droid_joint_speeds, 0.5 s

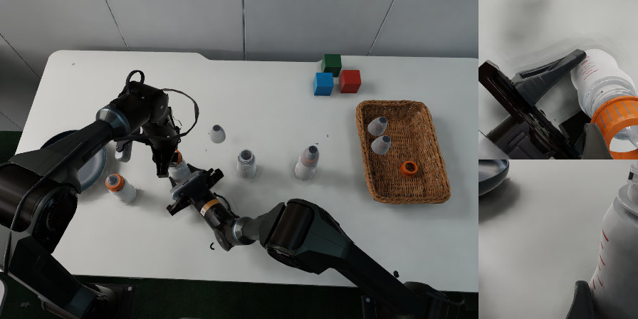R joints 66 150 -79 29 -54 -15, 321 184 29, 72 64 -27, 67 -75 0, 51. L joints -20 105 -72 1 60 -115, 327 190 139, 1 0 -100, 100 6 1, 38. Camera -4 1 858, 41 4 -91, 4 -100 -2

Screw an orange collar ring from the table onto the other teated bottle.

[0.00, 0.00, 0.00, 0.00, 0.00, 0.00, 0.69, -0.01, 0.01, 0.04, 0.00, -0.06, -0.01, 0.67]
